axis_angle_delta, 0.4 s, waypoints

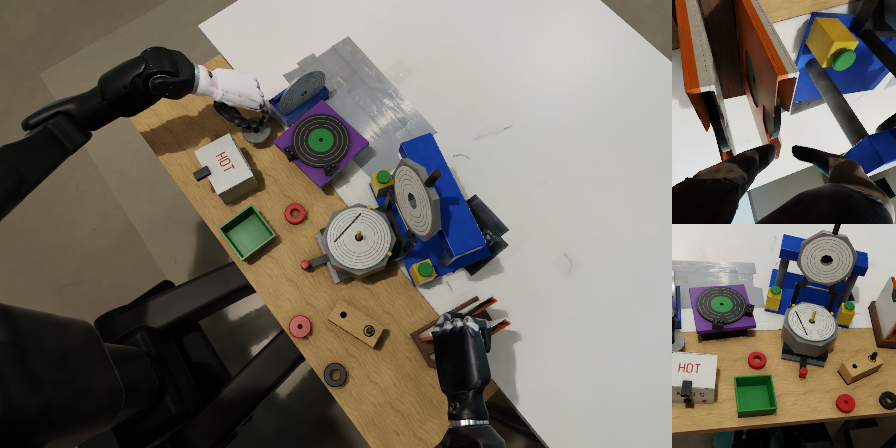R 596 -246 152, 58 32 -75, -6 94 35, 11, tips -19 89 179, -20 123 189, -27 87 128, -44 92 126, -64 97 121. L 486 302 49, -8 -25 -97, 96 -27 -1, 18, tips -2 105 163, -4 149 168, 13 111 115, 30 104 112, 46 110 111. Camera 399 -187 917, 13 24 -96, 85 -52 -1

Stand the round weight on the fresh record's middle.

right position: 0.0 0.1 0.0; rotation: -0.01 0.80 0.59 0.5; gripper: 1.6; thumb: 0.0 0.1 0.0; index: 0.0 0.0 0.0
left position: 0.1 0.2 0.5; rotation: 0.23 -0.97 -0.05 0.9; gripper: 0.0
